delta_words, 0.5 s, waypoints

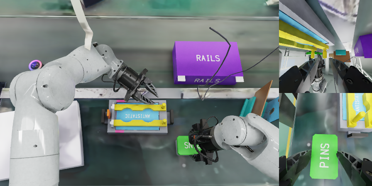R 202 800 122, -34 94 0, 0 0 100, 69. L 63 768 295, 78 44 -45, 51 -1 86, 28. Camera 859, 1 92 38, 100 -1 0

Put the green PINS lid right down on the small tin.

R left 1 down 5 away 1 tipaway 0 close 13 L right 0
